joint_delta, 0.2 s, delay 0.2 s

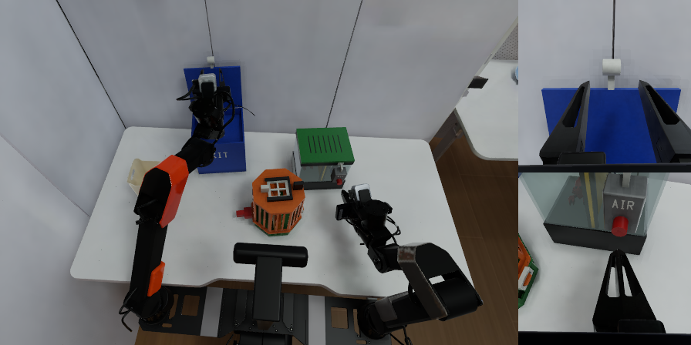R joints 18 87 -15 -52 -2 1, 330 -228 111, 90 26 -34, 28 -96 0, 0. L joints -23 124 -101 -42 29 8, 572 186 347, 96 13 24, 13 -99 1, 45. Camera -150 5 933, 55 3 -84, 6 -100 0

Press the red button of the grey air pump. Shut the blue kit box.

R483560456488519488500 L532601256658467488496
